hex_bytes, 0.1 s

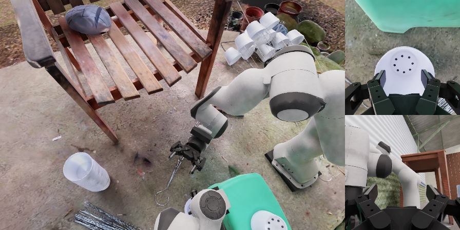R 33 726 178, -50 -50 -71, -82 0 57, 85. L 104 868 31, 0 100 0, 34 0 -94, 62. Camera 969, 0 88 48, 100 0 0

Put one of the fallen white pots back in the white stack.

800800800800800800000800800800800800800466
